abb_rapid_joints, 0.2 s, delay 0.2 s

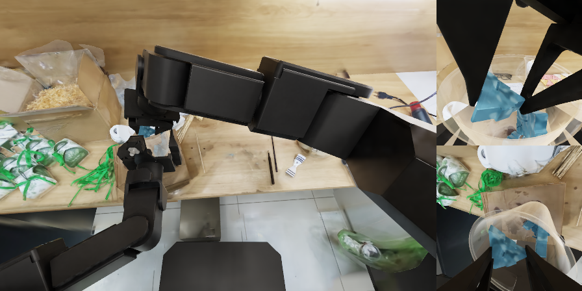R joints -60 -7 76 -87 -93 -71 58, 478 191 225, -4 41 -91, 22 -89 -41, 38. L joints 3 -32 -57 114 24 64 1, 488 186 187, 99 9 -6, 9 -100 0, 85. Torso joints 13. Base. Camera 219 28 594, 51 0 -86, 0 -100 1
T_ROB_R: MoveAbsJ [-60.5,-7.3,76.0,-87.3,-92.7,-71.3,58.3], vmax, fine, tool0;
T_ROB_R: g_MoveTo 37.7;
T_ROB_L: MoveAbsJ [3.4,-31.8,-56.6,113.6,23.6,64.4,0.7], vmax, fine, tool0;
T_ROB_L: g_MoveTo 84.7;
Set_torso [13.1];
Set_base [0.0,0.0,0.0];

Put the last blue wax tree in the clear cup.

T_ROB_R: MoveAbsJ [-60.5,-7.5,76.1,-86.9,-92.5,-71.2,58.3], vmax, fine, tool0;
T_ROB_R: g_MoveTo 31.5;
T_ROB_L: g_MoveTo 79.0;
